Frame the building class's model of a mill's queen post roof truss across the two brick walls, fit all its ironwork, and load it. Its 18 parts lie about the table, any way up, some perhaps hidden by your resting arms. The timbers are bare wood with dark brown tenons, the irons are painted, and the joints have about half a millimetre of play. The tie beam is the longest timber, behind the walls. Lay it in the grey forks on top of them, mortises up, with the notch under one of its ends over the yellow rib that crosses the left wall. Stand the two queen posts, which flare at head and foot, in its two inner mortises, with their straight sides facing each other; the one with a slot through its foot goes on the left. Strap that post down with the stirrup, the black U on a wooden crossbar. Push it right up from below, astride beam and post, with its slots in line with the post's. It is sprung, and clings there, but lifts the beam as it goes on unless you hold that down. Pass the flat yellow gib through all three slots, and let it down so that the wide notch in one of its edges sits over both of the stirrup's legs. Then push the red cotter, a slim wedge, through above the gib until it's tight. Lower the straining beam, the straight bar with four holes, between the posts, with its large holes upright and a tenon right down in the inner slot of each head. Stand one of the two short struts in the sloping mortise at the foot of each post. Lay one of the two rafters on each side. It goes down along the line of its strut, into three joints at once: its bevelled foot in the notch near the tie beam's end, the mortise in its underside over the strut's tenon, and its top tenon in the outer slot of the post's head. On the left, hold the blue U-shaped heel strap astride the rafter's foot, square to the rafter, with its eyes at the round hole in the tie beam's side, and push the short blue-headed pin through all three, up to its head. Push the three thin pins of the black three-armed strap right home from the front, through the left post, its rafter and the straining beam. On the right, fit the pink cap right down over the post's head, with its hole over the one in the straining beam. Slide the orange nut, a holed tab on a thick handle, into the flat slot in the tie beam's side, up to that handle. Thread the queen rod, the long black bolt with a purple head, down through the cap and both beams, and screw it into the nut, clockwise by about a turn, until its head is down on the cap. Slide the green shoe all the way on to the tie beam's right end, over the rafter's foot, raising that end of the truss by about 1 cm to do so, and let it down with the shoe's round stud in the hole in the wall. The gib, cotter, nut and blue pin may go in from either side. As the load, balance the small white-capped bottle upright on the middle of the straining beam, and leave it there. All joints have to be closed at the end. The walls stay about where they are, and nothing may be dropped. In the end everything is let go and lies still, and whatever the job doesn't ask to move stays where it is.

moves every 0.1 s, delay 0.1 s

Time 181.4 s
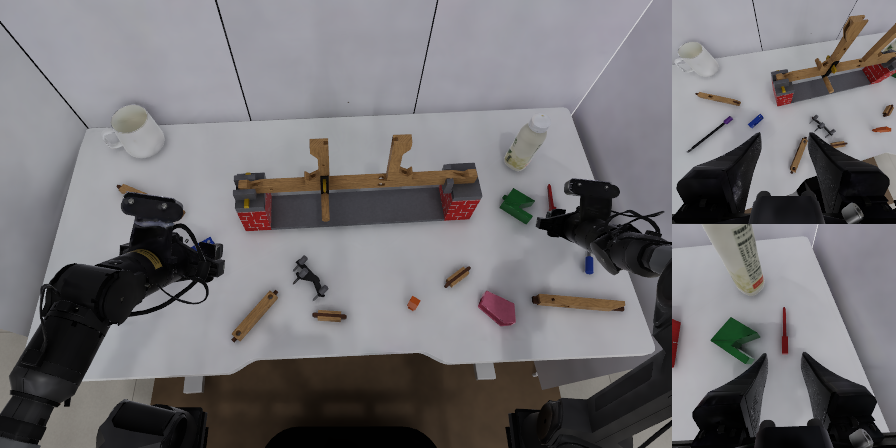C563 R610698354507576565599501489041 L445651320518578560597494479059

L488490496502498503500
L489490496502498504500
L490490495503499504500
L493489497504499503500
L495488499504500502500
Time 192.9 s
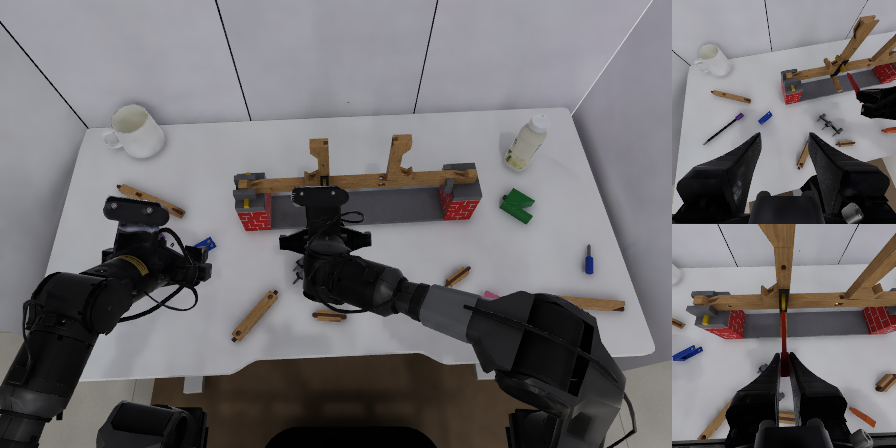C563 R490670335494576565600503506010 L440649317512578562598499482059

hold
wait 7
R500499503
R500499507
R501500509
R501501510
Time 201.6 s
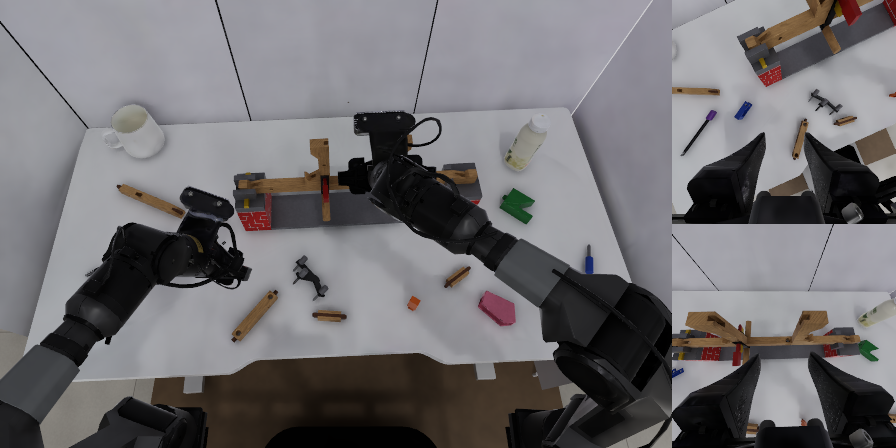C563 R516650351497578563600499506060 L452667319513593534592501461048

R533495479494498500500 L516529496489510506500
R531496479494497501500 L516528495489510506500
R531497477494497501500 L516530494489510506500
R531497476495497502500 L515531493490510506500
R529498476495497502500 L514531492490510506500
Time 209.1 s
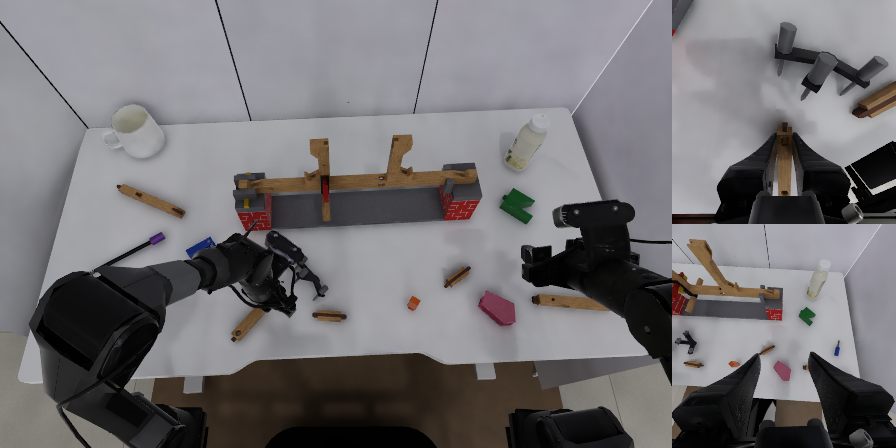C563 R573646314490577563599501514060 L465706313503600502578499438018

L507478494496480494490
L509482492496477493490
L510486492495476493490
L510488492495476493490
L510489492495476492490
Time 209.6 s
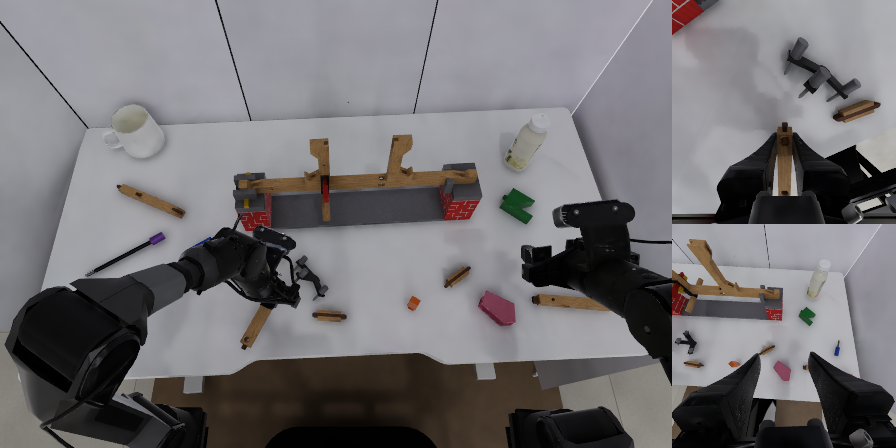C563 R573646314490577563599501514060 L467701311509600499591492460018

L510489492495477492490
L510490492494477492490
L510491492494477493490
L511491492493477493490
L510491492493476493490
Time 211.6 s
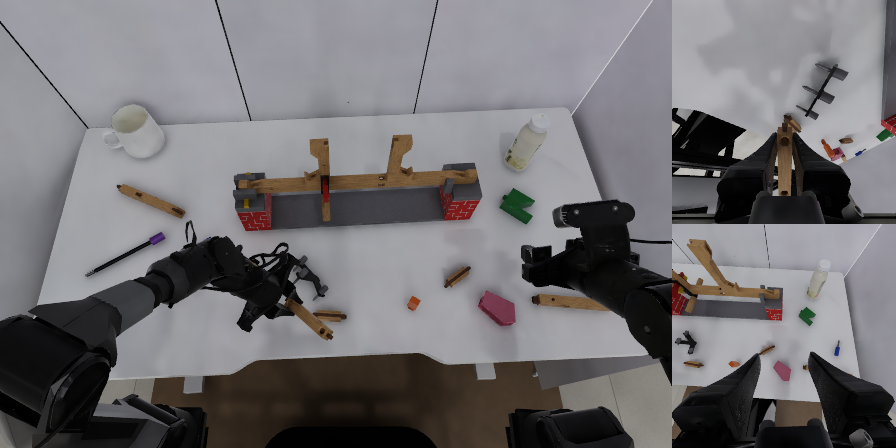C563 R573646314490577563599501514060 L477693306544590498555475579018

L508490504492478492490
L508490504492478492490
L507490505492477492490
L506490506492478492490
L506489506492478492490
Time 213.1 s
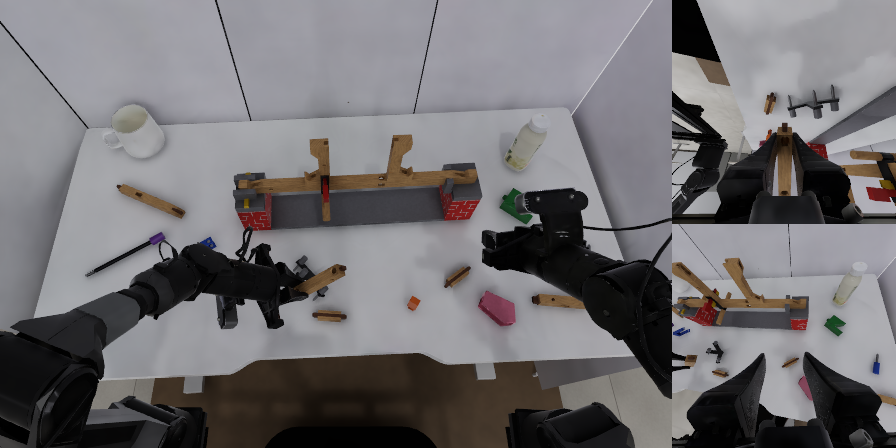C563 R557649321475572565597516519047 L481688310559580511476504597018

R459508512502498513500 L502492505494486494490
R471505509502499510500 L502493504496490495490
R470506506501499510500 L502492504496490494490
R465507505500498511500 L502492504496488494490
R458509505500498513500 L502492505494486493490
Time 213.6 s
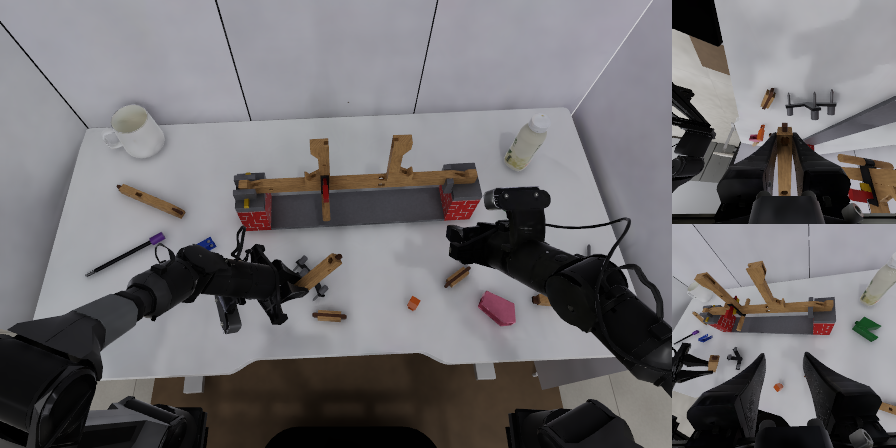C563 R544652325464567565593529522047 L481688311561578515463512592018

R471506504500499510500 L502493504496490495490
R471506501500499510500 L502493504497491495490
R466507499500499511500 L501492504497491495490
R459510498499499513500 L501492504496490495490
R471507499499500509500 L501493504497492495490
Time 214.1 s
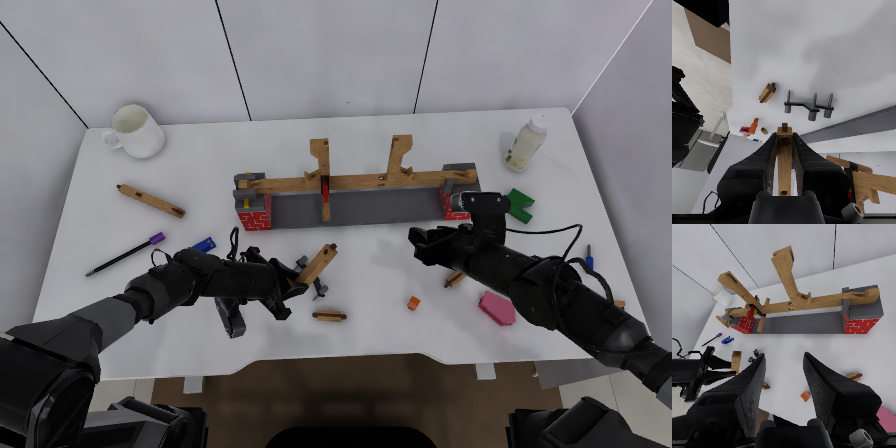C563 R529656325452562563587543524047 L481687312562576518451520585018

R472507498500499508500 L502493503497493496490
R468508495499498509500 L502493503498494496490
R461511493499497511500 L502493502498494496490
R473507495500498508500 L502494502499496496490
R473508494499499509500 L502494501500497497490
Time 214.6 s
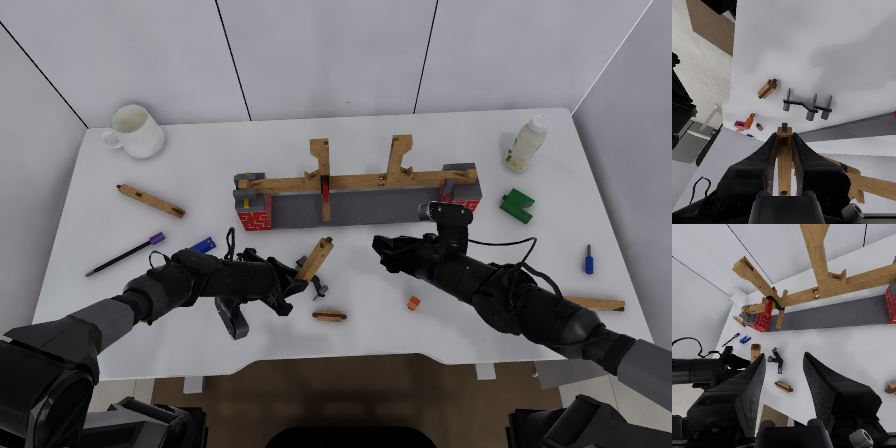C563 R515660323443557560580555524047 L480686312563575520445525580018

R469510491498499510500 L502494501500498498490
R464512489497499512500 L502494501
R474508492498500509500 L502494501
R478507494499500508500 L502495500
R480507494499500506500 L502496500
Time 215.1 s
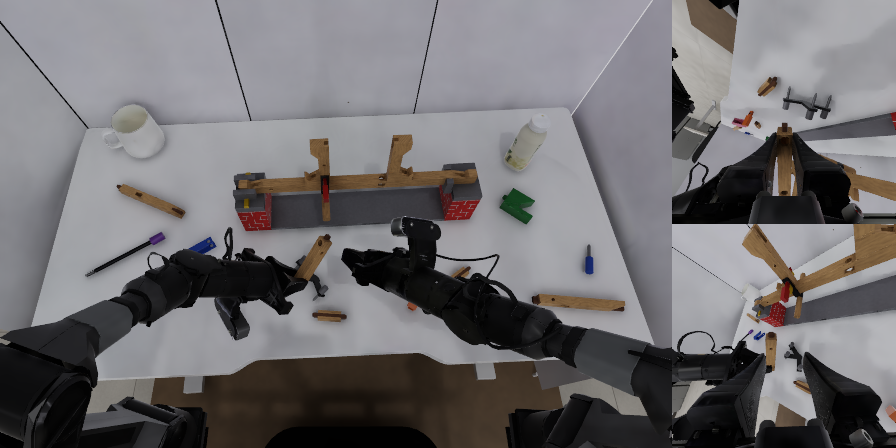C563 R503664319435551556572565524047 L480686313563575521443526578018

R480508494499500506500 L502498500
R483506495499500506500 L502499500
R486503497499500505500
R488502499500500504500
R489501501501499503500
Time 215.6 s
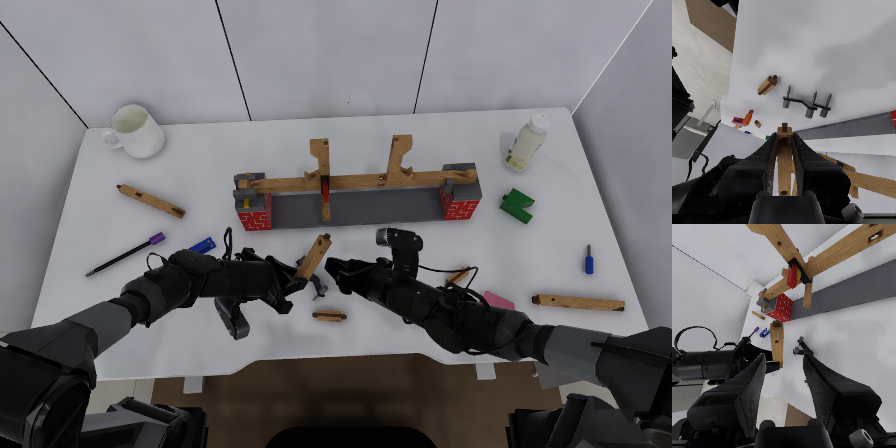C563 R496668317432549555568570522047 L480685313563574522443526578018

R490500502501499503500
R490499502501499503500
R489499502502499503500
R489499502502499502500
R492497502502499502500
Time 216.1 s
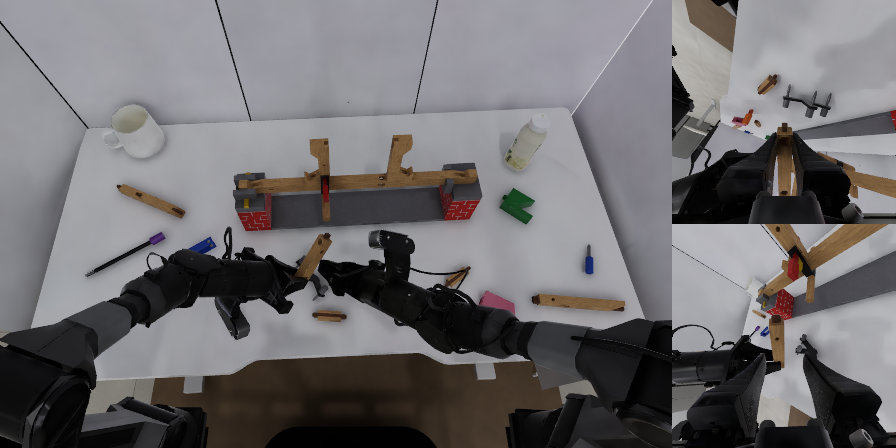C563 R493670317431549554567572521047 L481685313564574522443526578018

R495496502502499502500
R497495502
R497495502
R498496502
R498496502
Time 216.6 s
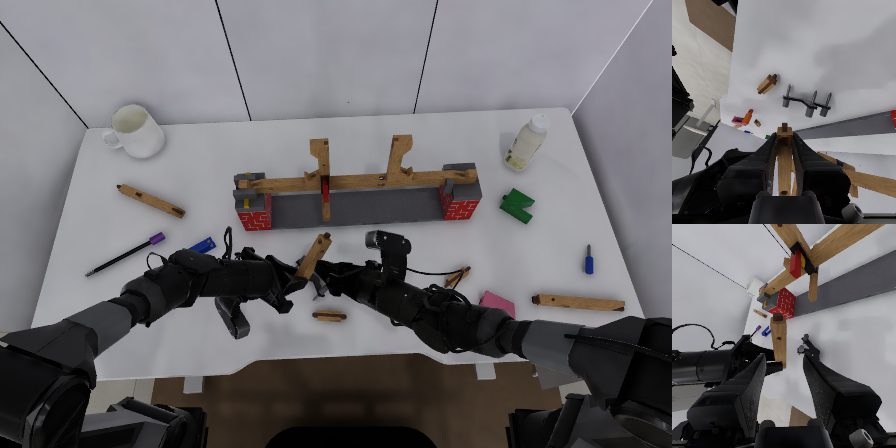C563 R492670317430548554566572521047 L481685313564574522443526578018

R498497502
R499498501
hold
hold
hold
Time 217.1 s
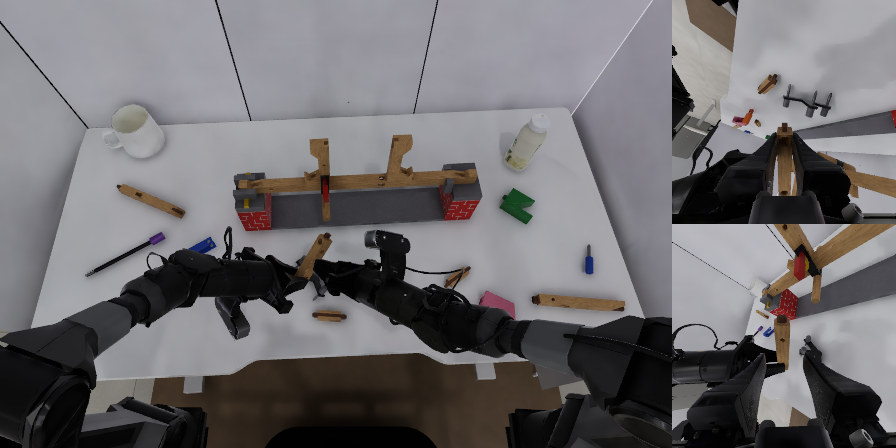C563 R492670317430546554565573522047 L481685313564574522443526578018

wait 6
R494503505501500500488
R489506510501499500488
R488507511501499501494
R489506510
R491505508
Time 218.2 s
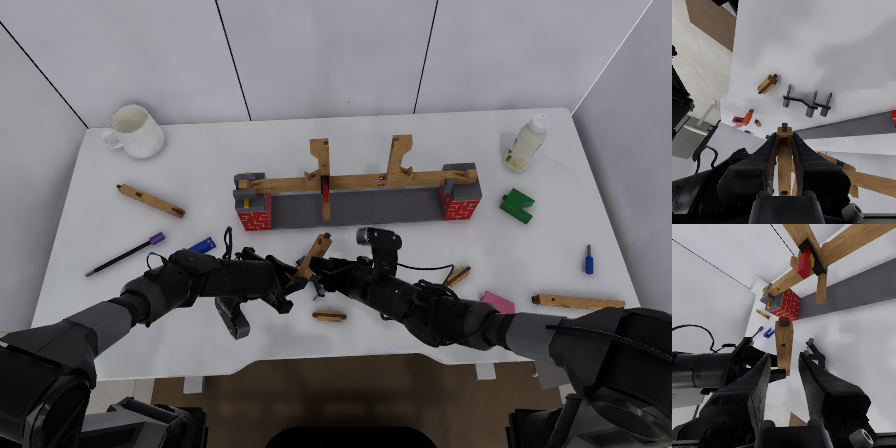C563 R488671319429546553565572524035 L481685313564574522443526578018

R494504507
R495504506
R495504506
R495504506
R496503505
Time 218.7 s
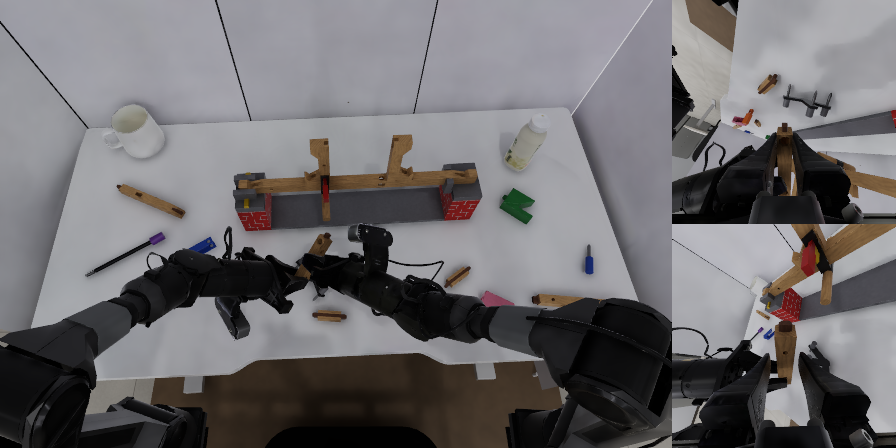C563 R485673321429545553564573524035 L481685313564574522443526578018

R497503505
R497503505
R498502504
R500501503
R501500503
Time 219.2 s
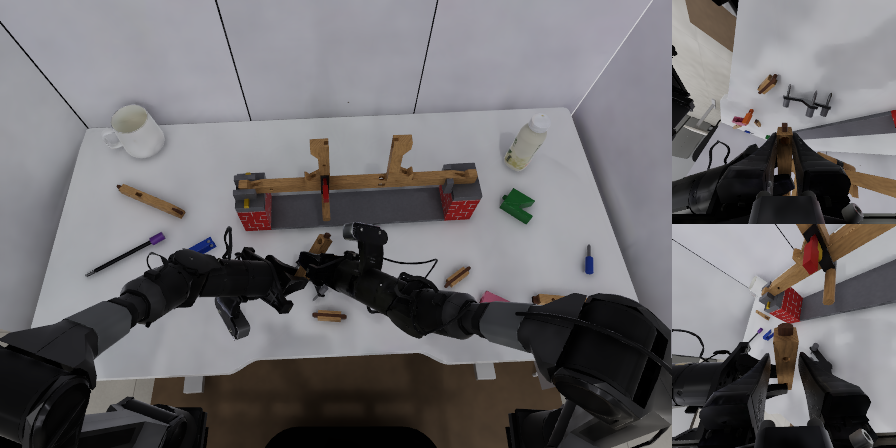C563 R484674322429545553564573524035 L481685313564574522443526578018

R501500502
R501500502
R501500502
hold
hold
hold
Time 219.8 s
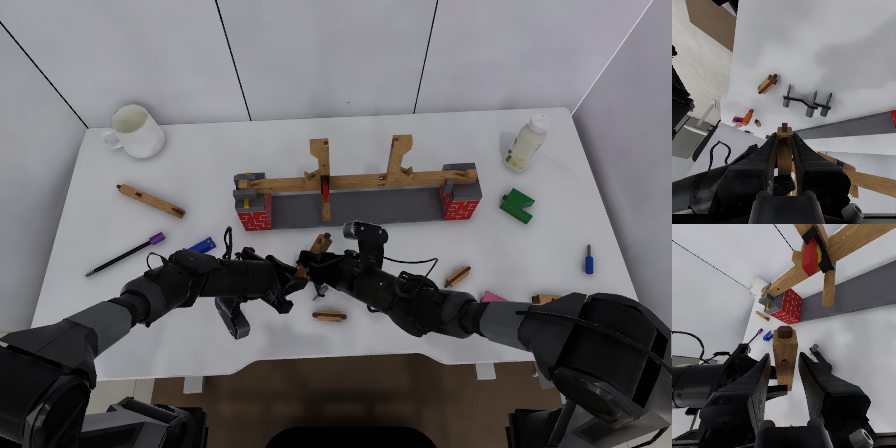C563 R484674323429545554564573524035 L481685313564574522443526578018

R500501500500500500466
R500500500500500500466
R500500500500500500481
R500500500500500500481
R500500500500500500481
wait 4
L500500500500500500514
L500500500500500500512
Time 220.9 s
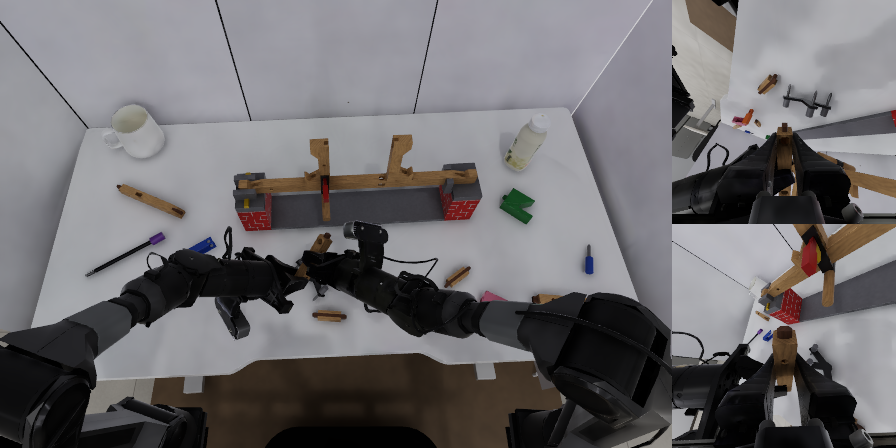C563 R484674323429545554564573524020 L481685313564574522443526578019

L500500500500500500509
hold
L495494498
L490489496
L486485494
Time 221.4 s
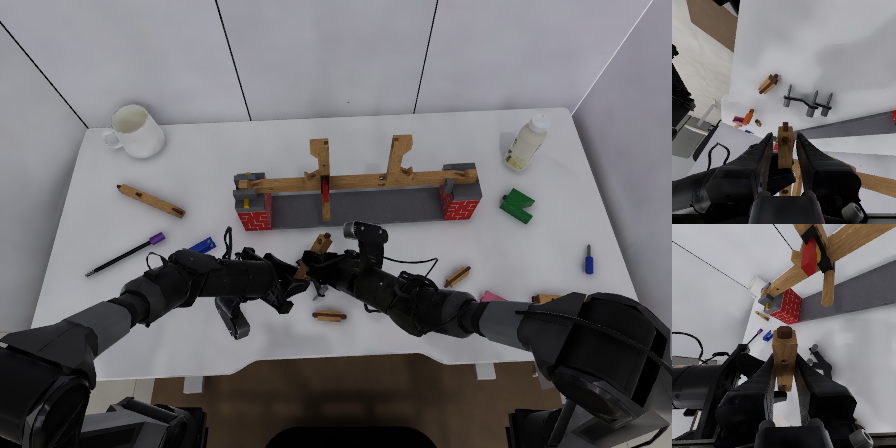C563 R484674323429545554564573524020 L480684313564574521443527578029

L484483494
L483482494505505504500
L483481494510511506500
L485484495514514509530
L486488495515516510530
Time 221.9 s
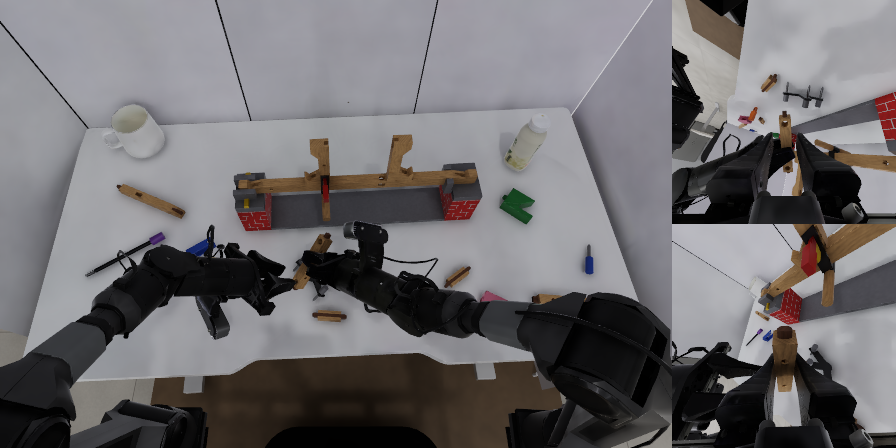C563 R484674323429545554564573524020 L475677311564574522448521583036

L487492496516517511516
L488493497516517511500
L488493498516517511500
L488493499516516511500
L488493499516516512500
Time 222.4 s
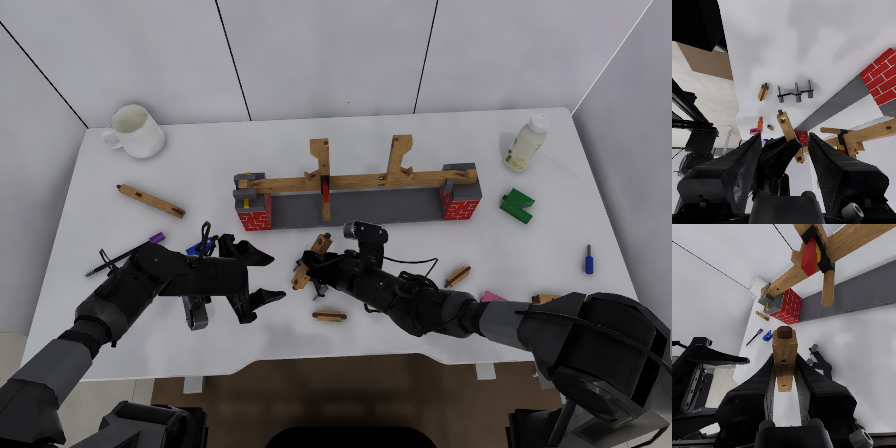C563 R484674323429545554564573524020 L470674311559577523467497594058

L488494499516516512500
R501490507500503503490 L487494499516517513500
R502480514499506506490 L487494500516517513500
R503469522499509509490 L488494501514515512500
R505463526498512512490 L489495501513514511500
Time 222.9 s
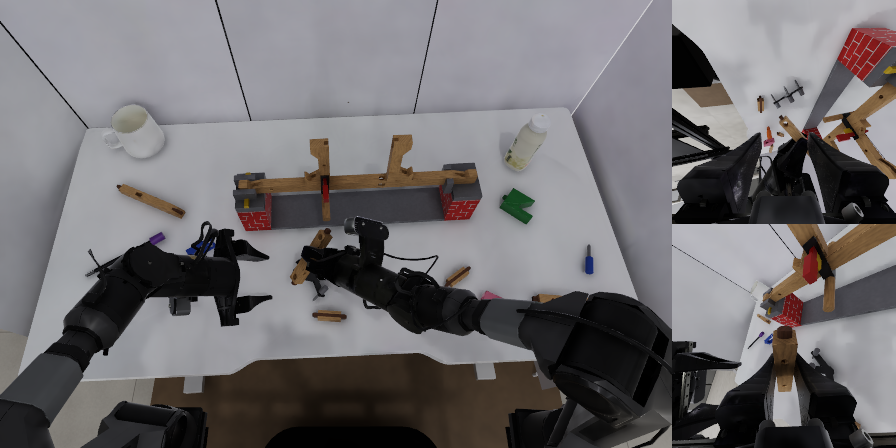C563 R484672326429543556563575523020 L466671311554580526492475596058

R506465524498511512490 L490496501511511509500
R509466525498512513490 L489495501512512510500
R511466526497512514490 L489494501512512510500
R509471522498511512490 L490495502511511509500
R511470524498511514490 L489495502512512510500
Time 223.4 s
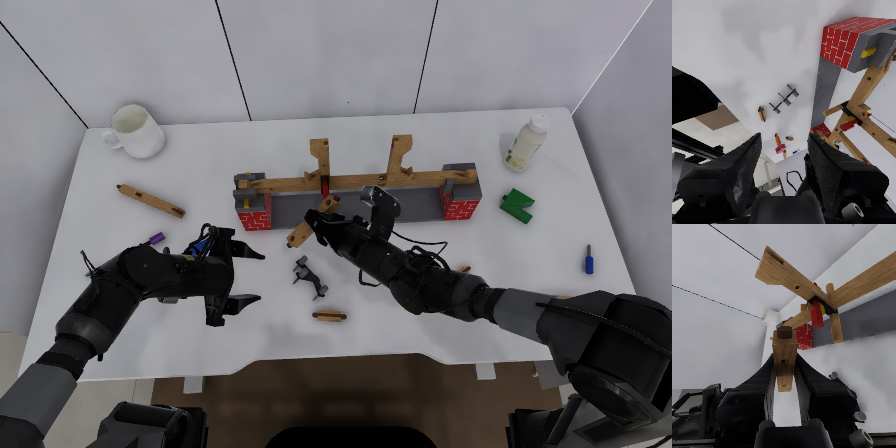C563 R486658337432532566552584512020 L463669311549582529512461592058

R513469526499512515490 L489494502513513511500
R512474521500510513490 L490495502511510510500
R514473523500511515490 L490494502511511510500
R517473527500512517490 L489493503512513512500
R514478521500509513490 L491494503510511509500
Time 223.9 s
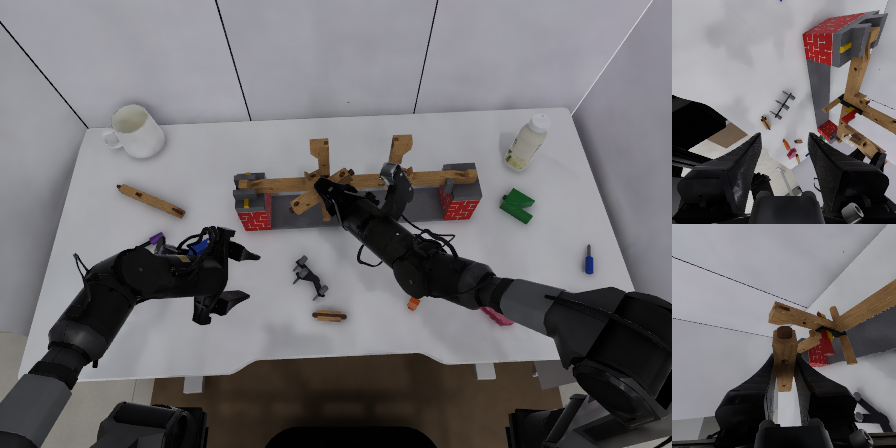C563 R491649346438522575538592504020 L460668312544584532530452583058

R516479523500510514490 L490494503511511510500
R519481525500512516490 L489493502512513512500
R525480530501514519490 L487491503514515514500
R528482532501515519490 L486490503515516515500
R528488529501514518490 L486490504515517515500
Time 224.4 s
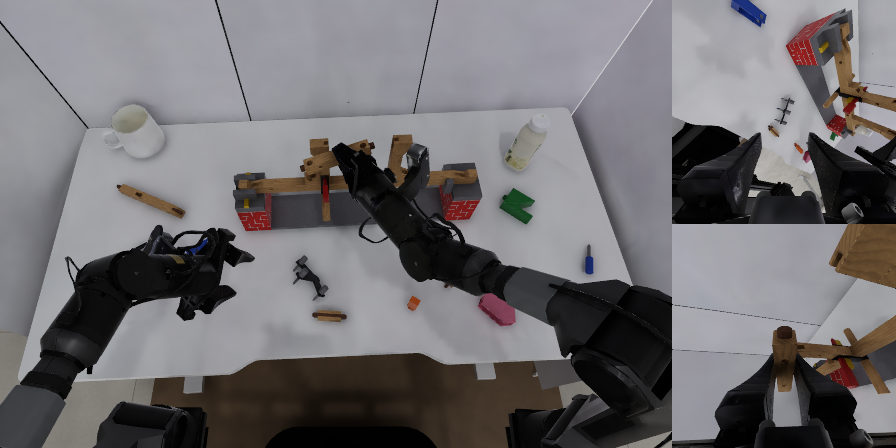C563 R499641357448508585517598501020 L456665313539585536550448569058

R526492526502512517490 L487490504514517516500
R520503518502509513490 L487490504514517516500
R515511513501507509490 L486489504514516516500
R508510506500504505490 L486488504514517516500
R505508502 L487488504514517516500
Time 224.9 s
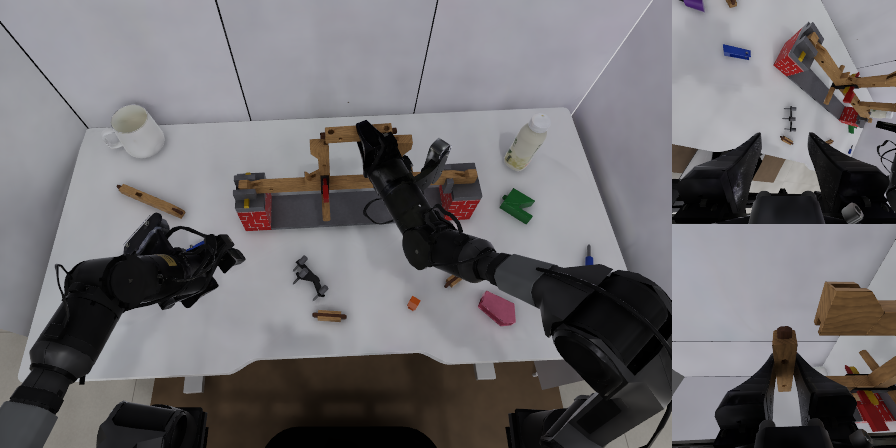C563 R508639366459497591500600503020 L452662314532585541571450548058

R503505500 L486488504513517517500
R503504500 L486487505513516517500
R503504500 L486486505513516517500
R503504500 L486486505513516518500
R503504500 L486485504513516518500
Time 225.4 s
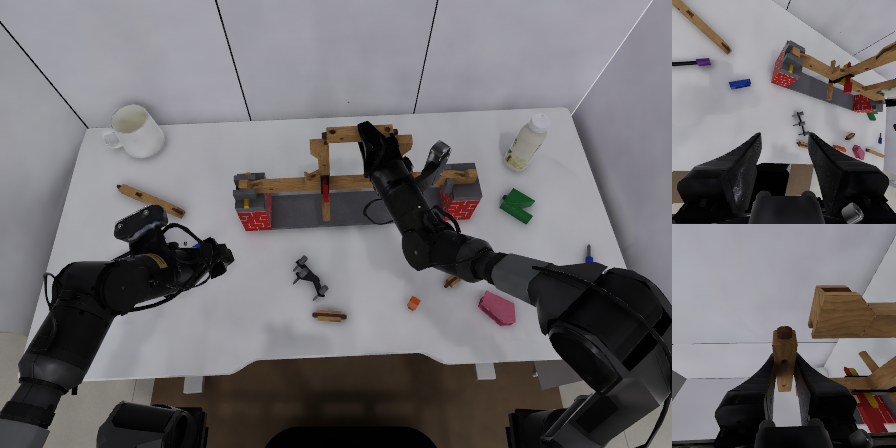C563 R508640366461496592498600503020 L448658315524584548590462521058

R502502500 L486485504513516518500
L487485504512515518500
L488485504511513516500
L490487504509510513500
L491488504508509511500
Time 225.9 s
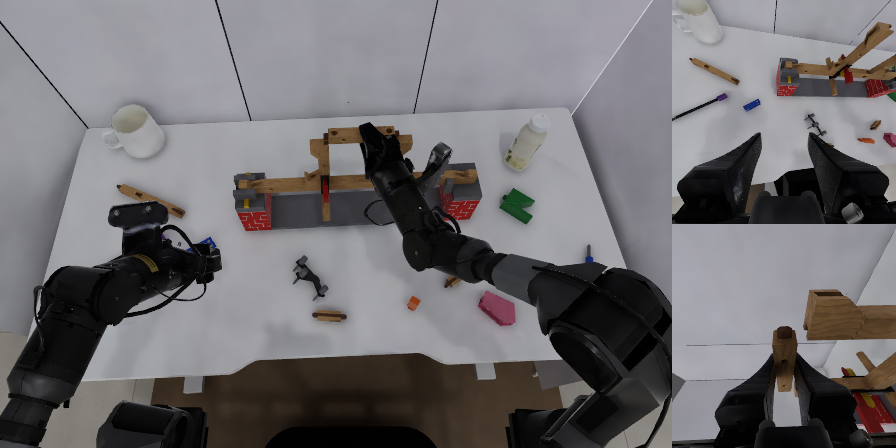C563 R509641366461497592498600502020 L444653316517582555598481498058

L492489503508509511500
L492489503508508510500
L492489503507507510500
L493489504507506509500
L495490504506504506500
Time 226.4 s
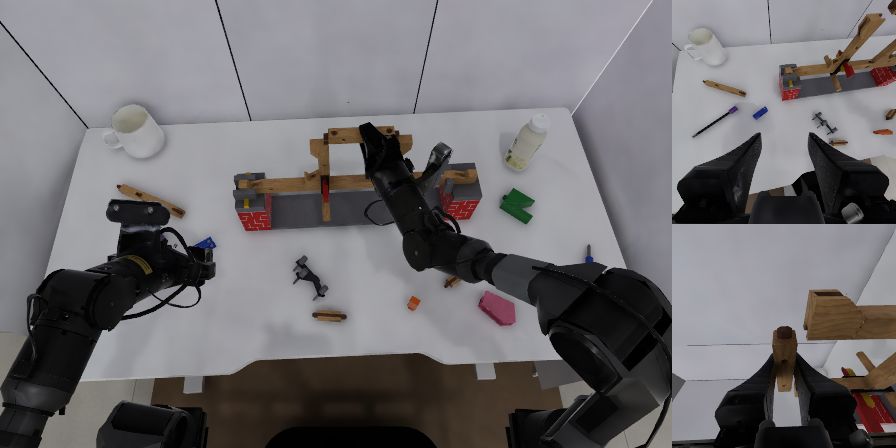C563 R509641366461497592498600502020 L441651317513580558599494486058

L497492503505503504500
L498493502504502502500
L498494502504501502500
L498494502504501502500
L498494503503500501500
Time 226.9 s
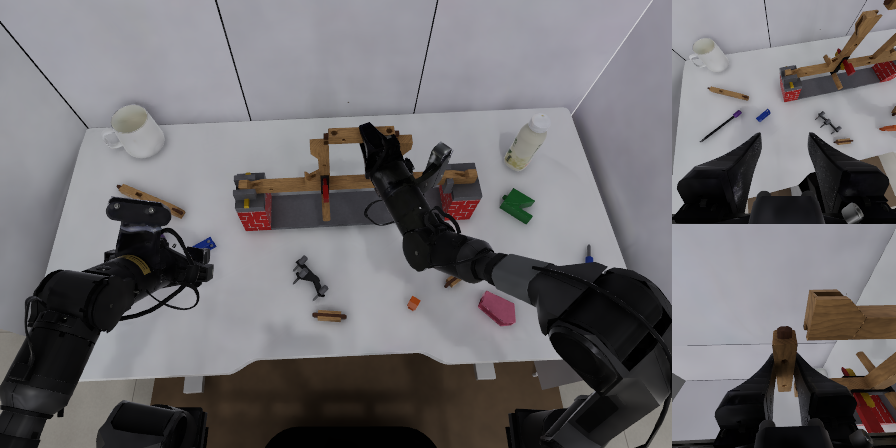C563 R509641366461497592498600502020 L441650317512579560598498483058

L499495503
L499496502
L499498502
L500499502
hold
hold
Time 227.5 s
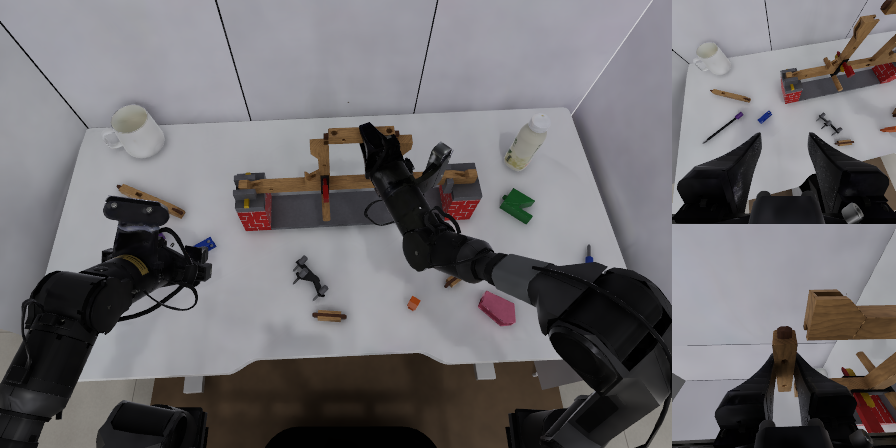C563 R509641366461497592498600502020 L440649317512578561598499482058

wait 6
R500502501
R499503501500499499490
R500504501
R500505501
R499506500
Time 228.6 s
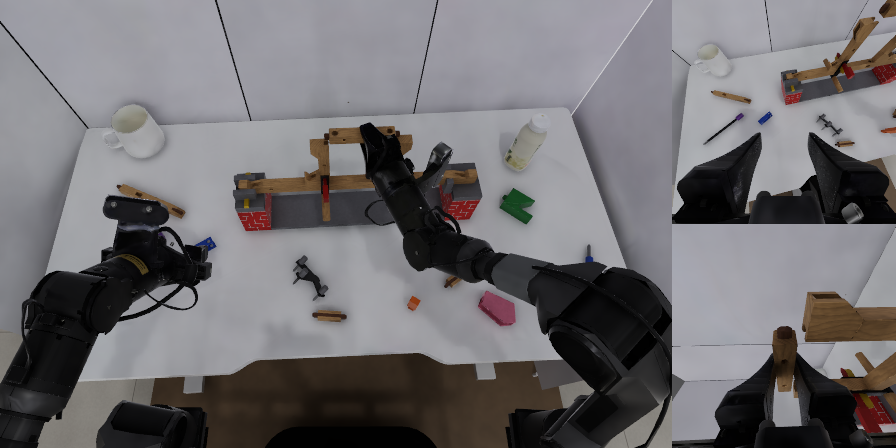C563 R509642366461498592498600502020 L440648318512578562598499482058

R499505500
R498505500
R498504500
R498504500
R498504499
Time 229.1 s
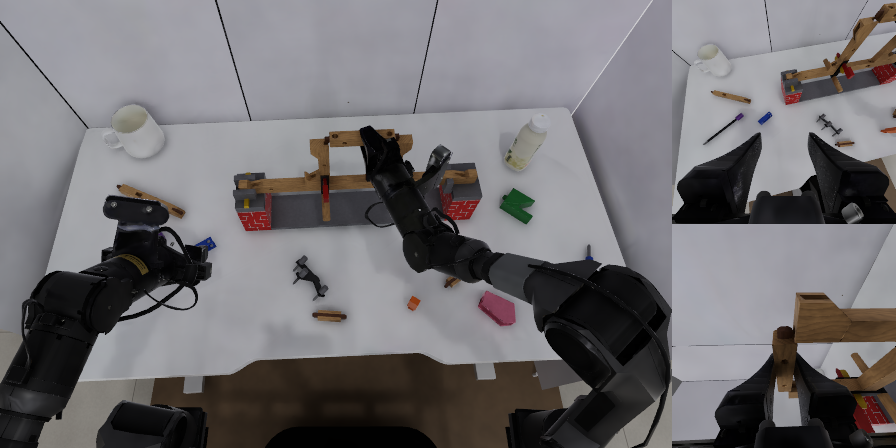C563 R509644366461498592499600502020 L440648318512578562598499482058

R498506499
R499508500
R498508500
R498508500
R499508500
